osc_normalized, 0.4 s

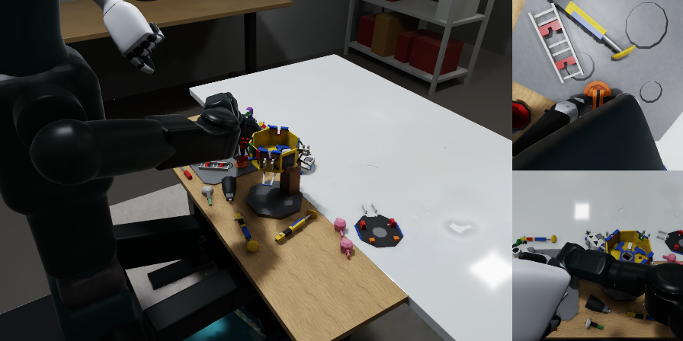R 477 140 30, -2 13 -99, 87 50 4, 12, tips -31 65 213, -23 95 206, -28 67 143, -46 80 131, -69 90 130. L 242 115 372, 38 -10 -92, -24 -97 1, 21, tips 8 74 218, 2 115 213, 16 74 153, 34 84 140, 58 94 142. Camera -34 -789 747, 42 69 -58, 85 -52 -1

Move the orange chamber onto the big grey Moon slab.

[0.023, 0.010, 0.006, 0.011, -0.018, -0.003, 1.00, 0.000, 0.000, 0.000, 0.000, 0.000, 0.000, 0.000, 0.000, 0.000, 0.000, 0.000, 0.000, 0.000, 0.000, 0.000, 0.000, 0.000, 0.000, 0.000, 0.000, 0.000, 0.43, 0.000, 0.000, 0.000, 0.000, 0.000, 0.000, 0.000, 0.000, 0.000, 0.000, 0.000, 0.000, 0.000, 0.000, 0.000]
